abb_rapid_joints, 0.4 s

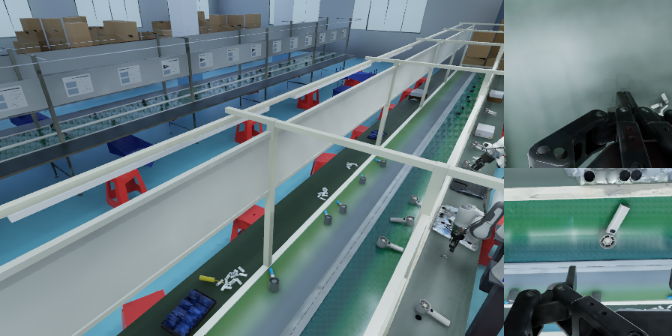R joints -4 -62 -7 -161 -2 125 -8, 345 -273 393, 45 1 -89, 2 100 2, 88. L joints -15 -5 14 -174 -2 167 10, 288 211 39, -4 -1 -100, 19 98 -2, 3. Camera 415 2119 1449, 54 -68 -49, -78 -62 0
T_ROB_R: MoveAbsJ [-4.4,-62.2,-6.6,-160.7,-2.1,125.5,-7.7], vmax, fine, tool0;
T_ROB_R: g_MoveTo 87.6;
T_ROB_L: MoveAbsJ [-15.0,-5.0,13.6,-173.7,-1.7,166.8,9.6], vmax, fine, tool0;
T_ROB_L: g_MoveTo 2.7;

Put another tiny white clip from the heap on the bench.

T_ROB_L: MoveAbsJ [-13.4,-7.3,13.5,-174.1,0.6,163.9,8.2], vmax, fine, tool0;
T_ROB_L: g_MoveTo 0.0;
